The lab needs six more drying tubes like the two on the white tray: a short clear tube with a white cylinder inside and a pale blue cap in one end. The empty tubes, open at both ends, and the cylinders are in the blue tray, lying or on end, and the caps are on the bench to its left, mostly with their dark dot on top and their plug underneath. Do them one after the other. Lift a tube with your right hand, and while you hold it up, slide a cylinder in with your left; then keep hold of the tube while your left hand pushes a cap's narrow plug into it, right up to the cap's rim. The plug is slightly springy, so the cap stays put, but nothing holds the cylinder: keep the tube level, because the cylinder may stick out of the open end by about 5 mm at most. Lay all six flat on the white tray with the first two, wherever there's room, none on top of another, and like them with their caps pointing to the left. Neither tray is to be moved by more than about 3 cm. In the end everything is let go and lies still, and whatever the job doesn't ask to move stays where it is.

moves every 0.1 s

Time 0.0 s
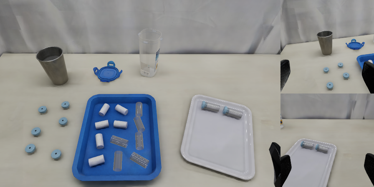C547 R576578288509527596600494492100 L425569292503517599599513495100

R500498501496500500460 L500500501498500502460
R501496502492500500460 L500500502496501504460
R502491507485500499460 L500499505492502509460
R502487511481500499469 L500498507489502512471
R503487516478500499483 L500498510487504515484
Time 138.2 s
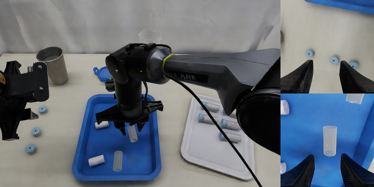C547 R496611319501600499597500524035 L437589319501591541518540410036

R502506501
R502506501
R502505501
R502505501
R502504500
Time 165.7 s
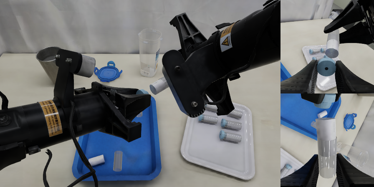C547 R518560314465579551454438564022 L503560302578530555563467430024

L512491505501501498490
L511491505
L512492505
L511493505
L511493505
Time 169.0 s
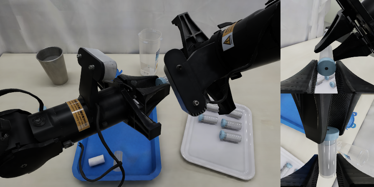C547 R519560315465579551455438564022 L511557307582508556557484419024

L501500502508499493490
L502501502504499495490
L501501502502500497490
R498500499
R497500499
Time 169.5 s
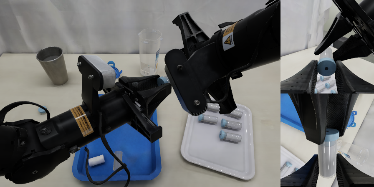C547 R519560315466579552454438564022 L512558308582500557556485419024

R497500499
R497500499
R497500499
R498500499
R498500499
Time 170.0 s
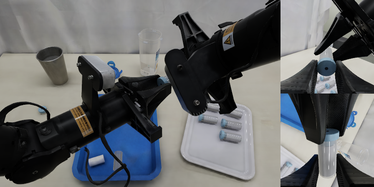C547 R519560315466579551454438564022 L512558308582500557556485419024

R498500499
R498500499
R498500499
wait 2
L500501500500500500517
L500501500500500500517
L500501500500500500513
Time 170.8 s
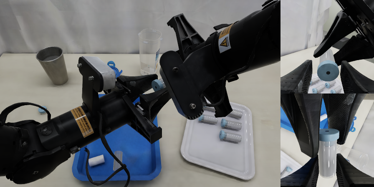C547 R516560313463579549454438564022 L512558308582500557556485419039

R507500505
R509500507501502499490 L500498500
R509500506 L500498500
R507500505
R503500502 L493498495
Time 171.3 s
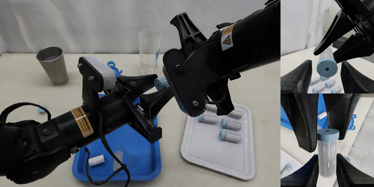C547 R518560314464578550455438564022 L512558308582500557556485419040

L486498490
R503505501499502499490 L473500485499499501500
R506509502497504499490 L464501482497498501500
R506508501497504500490 L473501487497498501500
R512518502494507499490 L473509495491495503496
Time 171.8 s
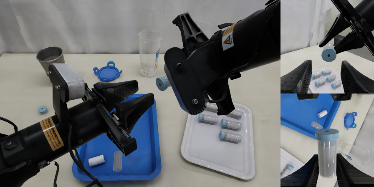C547 R519560315465579550457439566022 L502558303581501558558483420039

R517527503490510498490 L468515503486492504500
R521535504487513498490 L461521507481489505500
R523538504486514497490 L459524510478487505500
R525539503485515497490 L459524509477486505500
R525539501484515497490 L459524509477485505500
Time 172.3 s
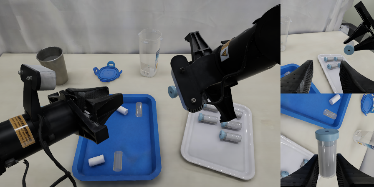C547 R528572318476586544468450581022 L488564307570521568571469436036

R525539500484515497490 L460524508478485504500
R524539499484515498490 L461524507479484504500
R524539499484515498490 L463522507480484503500
R524539499484515498490 L464520507480484503500
R524539499484515498490 L464517508480482501500
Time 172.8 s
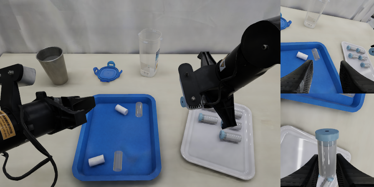C547 R537586321486594532485466593022 L472573311553544573584458465036

R524538498484515498490 L465516507481482501500
R524538498484515498490 L467515506482483502500
R524537498484515498490 L467515506481482502500
R524536498484515498490 L469514505481482501500
R523534499484515498490 L469515504481481501500
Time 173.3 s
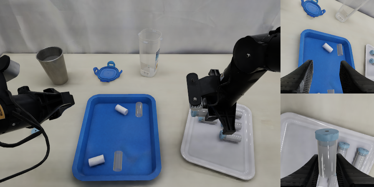C547 R547601323494599516504485599022 L459578315534563570589454498036

R522533500485515498490 L470517504480481501500
R521533500485515498490 L470518504480481502500
R516533499488512499490 L470518503481482503500
R512531497491509499490 L473517502481483503500
R506521496494505500490 L480514500486488502500
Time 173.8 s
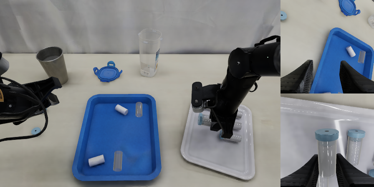C547 R555614323498600500520500598022 L448583318516579560586459531036

R502517497497503500490 L482512500487489502500
R501516497 L483512499488489502500
R500516497 L484511499487489502500
R500513495 L488509498490492501500
R501510494497501500490 L489508498491493502500
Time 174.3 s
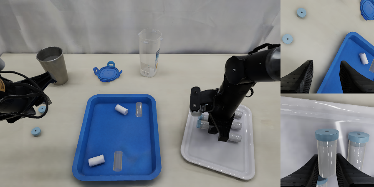C547 R555619324498600501521500598022 L443586320507586551581466547036

R501508493497501500490 L490508497492494501500
R501508493497501500490 L490508497492493501500
R500508493 L490507497492494501500
R500508493 L491507497492493501500
R500507493 L491507497492494501500
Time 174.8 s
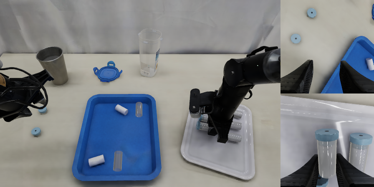C547 R555621324498600500521500598022 L439587320502589545577470556036

R500506493 L494506496494496501500
R500505493 L496504496496498501500
R500504493 L498503496497499500500
R500503493 L498503496497499501500
R500503493 L499503496497500501500
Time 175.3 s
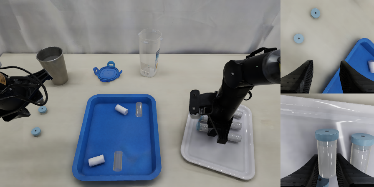C547 R555622324498600500522501598022 L438588320501590543576472558036

R500503494 L499503495497500501500
R500502496 L499503496
R500501498 L499502498
hold
hold
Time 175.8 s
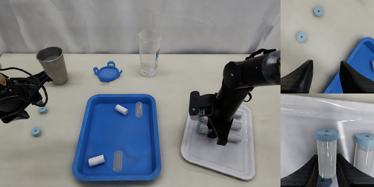C547 R555623323498600499522502597022 L438589320500591541576473559036

hold
hold
R500500500500500500514
R500500500500500500514
R500499500500500500512
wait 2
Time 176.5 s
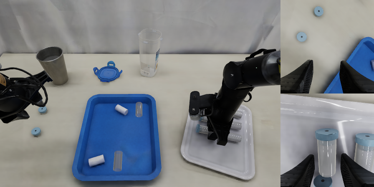C547 R555623323498600499522502597035 L438589320500591541576473559036

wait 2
R500492500
R500485501
R500470501
R499458503
R490461504501506500500
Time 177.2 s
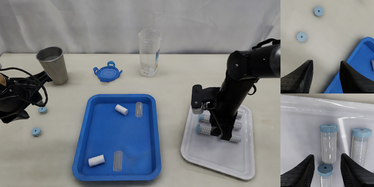C547 R555615323498600497523503597035 L438589320500591541576474559036

R481469503501511500500
R469483501500517500500
R462491501500520500500
R458495500500522500500
R457499499500524499500
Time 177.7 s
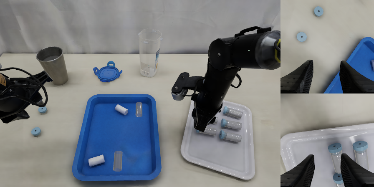C547 R541609323498600498547503588035 L438589320500591541576474559036

R456501496500524499500
R456501494500524499500
R471500496500516499500
R472499496500515499500
R469500494500517498500
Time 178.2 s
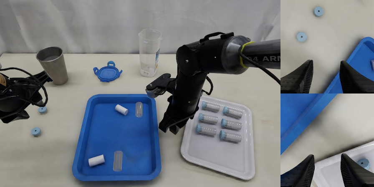C547 R526610320498600496571504570035 L438589320500591541576474559036

R475500496501514498500
R472500492501515499500
R467500490501516499500
R475499493501514499500
R472500490501515499500
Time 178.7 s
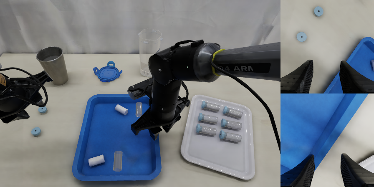C547 R514611315499600496585503552035 L438589320500591541576474559036

R468500488501516498500
R475500491501514498500
R473500488501515499500
R470500484501517499500
R476500488501514499500
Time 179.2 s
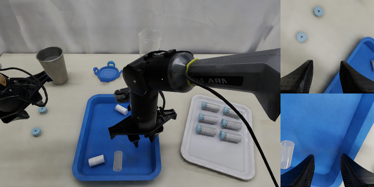C547 R502612309500600496595501531035 L438589320500591541576474559036

R475500486501514499500
R476500486502513499500
R477500486502514499500
R483499490502509499500
R487499492501507499500
